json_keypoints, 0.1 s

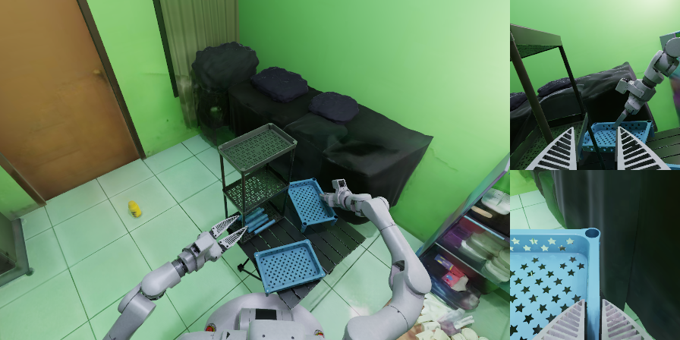R 757 -278 115, 68 26 -69, 32 -95 -3, 13. L 387 124 373, 73 -68 -9, -67 -69 -27, 40. Camera -125 59 1187, 70 2 -72, 5 -100 2
{"right": {"points": [676.1, -309.1, 198.1, 751.8, -262.6, 115.7, 762.6, -294.1, 114.6]}, "left": {"points": [299.8, 205.3, 383.8, 367.4, 103.5, 364.9, 407.5, 144.6, 381.0]}}

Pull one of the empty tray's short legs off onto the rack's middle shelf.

{"right": {"points": [667.3, -316.5, 208.7, 744.0, -271.6, 127.5, 750.4, -290.4, 125.6]}, "left": {"points": [305.3, 193.8, 376.2, 371.9, 91.2, 356.7, 413.4, 133.4, 373.5]}}
